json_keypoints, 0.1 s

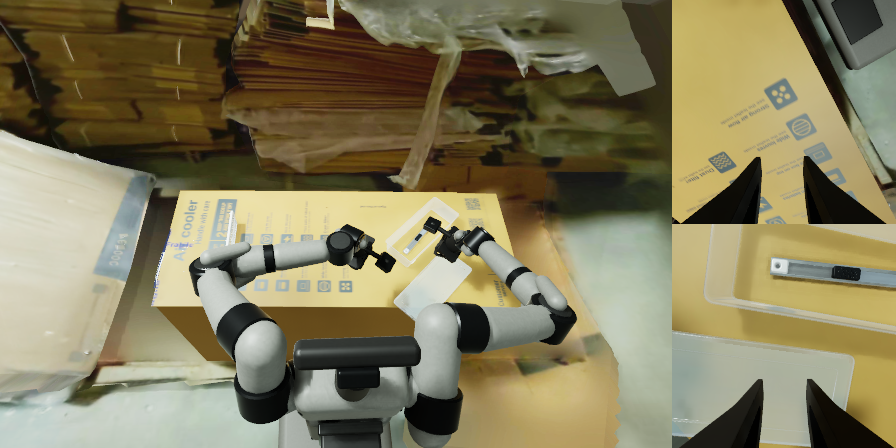R 472 -326 122, 28 24 -93, 80 -60 8, 26. L 375 -46 221, 3 -6 -100, -86 51 -6, 26. Camera -155 47 1221, 55 -3 -83, -2 -100 2
{"right": {"points": [438.9, -355.0, 233.3, 453.8, -312.5, 119.8, 490.6, -340.0, 123.6]}, "left": {"points": [371.2, -37.9, 341.2, 355.3, -33.8, 220.1, 394.4, -57.3, 222.8]}}

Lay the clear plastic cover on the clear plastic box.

{"right": {"points": [415.3, -366.2, 232.7, 430.2, -307.8, 126.4, 465.4, -338.3, 124.8]}, "left": {"points": [370.7, -38.2, 340.9, 354.3, -33.7, 219.8, 394.1, -57.7, 222.5]}}
